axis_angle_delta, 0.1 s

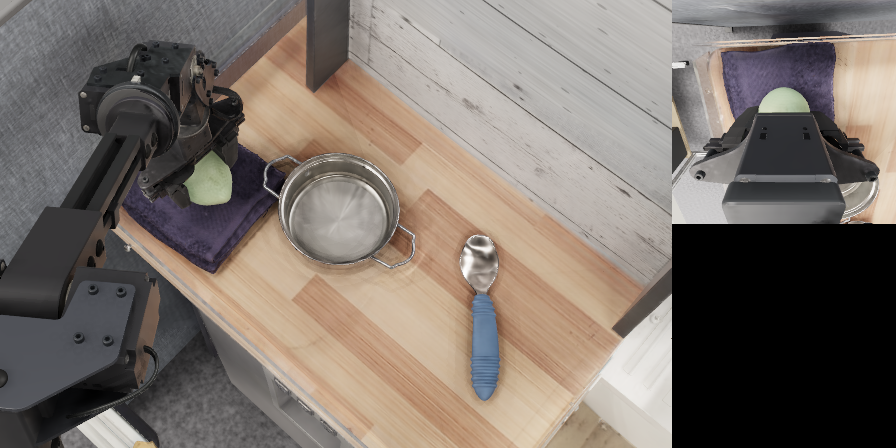R 262 189 48, 1 0 -100, 100 -4 1, 43. Camera 88 -114 763, 28 25 -93, 67 -75 0

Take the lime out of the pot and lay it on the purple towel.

position: -0.1 0.0 -0.8; rotation: -0.02 0.03 1.00 1.5; gripper: 3.7
